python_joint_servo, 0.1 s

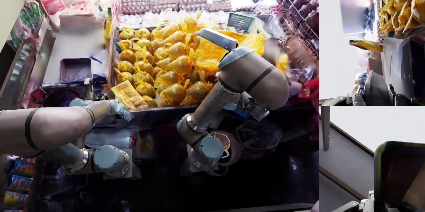R joints 32 -67 130 -309 -56 16, 422 -392 455, 65 1 76, 43 82 -37, 11. L joints 91 -87 143 -56 87 -262, 502 405 172, 100 7 0, 0 12 -99, 42. Camera -158 11 1025, 45 -3 -89, -8 -100 -1
right.servo_j([0.563, -1.168, 2.267, -5.385, -0.982, 0.287])
right.gripper.move(0.011)
left.servo_j([1.583, -1.526, 2.501, -0.972, 1.517, -4.580])
left.gripper.move(0.042)

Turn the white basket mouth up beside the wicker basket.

right.servo_j([0.633, -1.222, 2.334, -5.296, -0.943, 0.314])
right.gripper.move(0.000)
left.servo_j([1.594, -1.523, 2.513, -0.983, 1.609, -4.706])
left.gripper.move(0.002)
